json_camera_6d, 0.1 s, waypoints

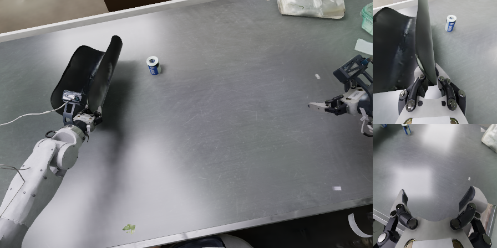R 390 -89 681, -42 -34 84, 81 -55 18, 126. L -324 -59 889, 24 -61 76, 97 17 -17, 7. Camera 874, -9 -45 -89
{"right": {"position": [0.390, -0.089, 0.681], "rotation": [-0.404, -0.762, -0.507, 0.815, -0.551, 0.180], "gripper": 0.126}, "left": {"position": [-0.324, -0.059, 0.889], "rotation": [0.021, -0.775, -0.632, 0.970, 0.168, -0.174], "gripper": 0.007}}

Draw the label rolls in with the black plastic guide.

{"right": {"position": [0.390, -0.089, 0.681], "rotation": [-0.404, -0.762, -0.507, 0.815, -0.551, 0.180], "gripper": 0.126}, "left": {"position": [-0.365, -0.073, 0.896], "rotation": [0.019, -0.769, -0.638, 0.968, 0.173, -0.180], "gripper": 0.000}}
